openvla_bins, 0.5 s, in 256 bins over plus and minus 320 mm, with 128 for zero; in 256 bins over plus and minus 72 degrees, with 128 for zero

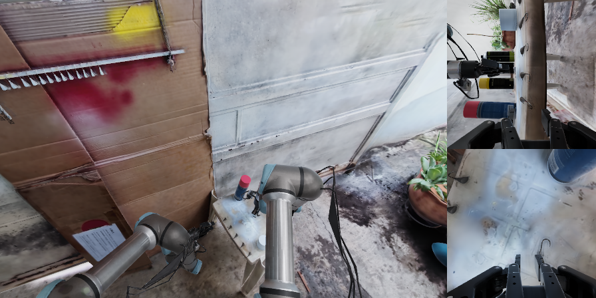R 210 422 1429, -10 76 65, 56 -49 66, 25. L -72 482 1385, 82 -21 54, -21 76 61, 46. Camera 1371, 0 -68 -73

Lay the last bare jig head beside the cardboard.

129 128 128 128 129 129 75 128 128 128 128 128 128 133
